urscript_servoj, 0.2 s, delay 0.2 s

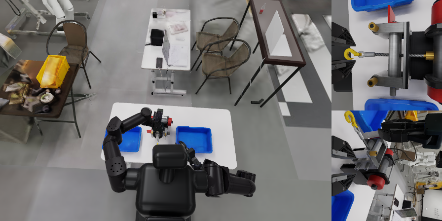R joints -7 -58 69 -110 -34 -17 -25, 347 -91 225, 78 52 -34, 56 -83 -1, 27. L joints -70 25 -86 -74 161 46 83, 395 72 235, -19 3 -98, -9 -100 -1, 26. Camera -139 14 1605, 49 0 -87, 4 -100 2
servoj([-0.1173, -1.0155, 1.1958, -1.9254, -0.5857, -0.3010, -0.4432]) # right
rq_move(189) # right
servoj([-1.2184, 0.4402, -1.5055, -1.2898, 2.8033, 0.7952, 1.4460]) # left
rq_move(190) # left

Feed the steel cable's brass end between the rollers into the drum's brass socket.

rq_move(188) # right
servoj([-1.2633, 0.4605, -1.5410, -1.3413, 2.8338, 0.7693, 1.4351]) # left
rq_move(188) # left
